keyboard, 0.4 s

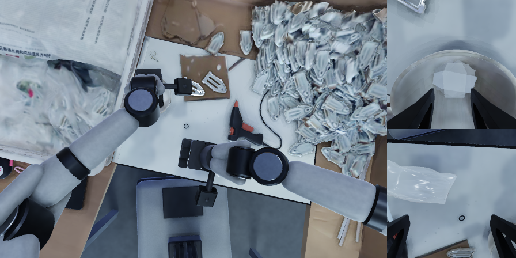R 58 663 -4, -20 98 3, -97 -20 16, 89. L -77 727 169, -1 100 1, 5 1 -100, 40. Camera 769, 6 99 10, 100 -6 0

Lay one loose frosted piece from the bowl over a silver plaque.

L> a1 f18 s1
